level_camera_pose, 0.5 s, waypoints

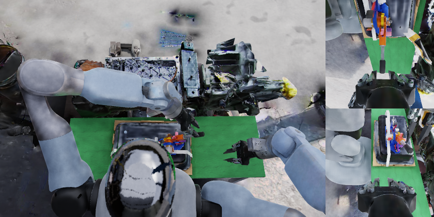R 271 1017 210, -45 89 4, 2 -3 100, 26. L 157 980 307, 56 81 -18, 11 14 98, 36. Camera 1726, 1 92 38, 100 -1 0
R568754302455589504502497600026 L539745327556581482511514598036

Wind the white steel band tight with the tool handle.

R568754303455589504503496600026 L543752325556581482511514598036
